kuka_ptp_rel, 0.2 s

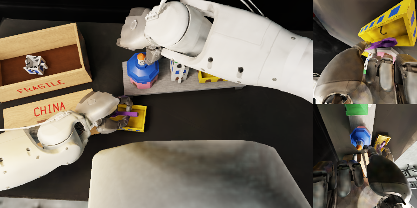R joints 110 -11 -22 77 -105 17 8, 494 96 193, 20 -6 -98, -62 -78 -8, 35, tips -56 -68 201, -52 -111 200, -28 -75 100, -8 -78 93, 10 -86 82. L joints 62 -67 -6 112 -97 -19 -14, 363 129 59, 6 -52 -85, 100 1 7, 7, tips -42 88 190, -42 104 191, -26 77 97, -6 79 93, 13 86 84. Camera 175 37 783, 30 2 -96, 6 -100 0

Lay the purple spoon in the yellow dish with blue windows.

R: GRIP(37.6)
L: PTP_REL {A1 -0.62, A2 1.13, A3 -0.31, A4 -1.66, A5 -0.29, A6 -0.88, A7 0.34}
L: GRIP(0.0)
